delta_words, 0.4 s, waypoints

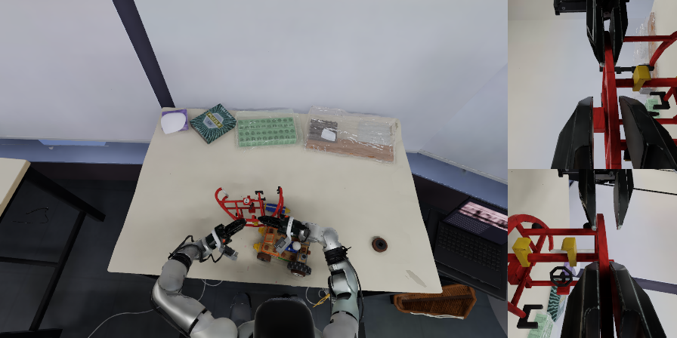R 20 846 270, -95 11 28, -14 -99 -9, 7. L -38 851 262, 85 -17 49, 15 99 9, 19. Camera 1021, 0 88 48, 100 0 0

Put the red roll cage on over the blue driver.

R right 1 up 7 away 2 tipnear 8 cw 4 tipright 1 close 7 L left 81 down 15 near 29 tipnear 23 ccw 10 tipright 9 open 1
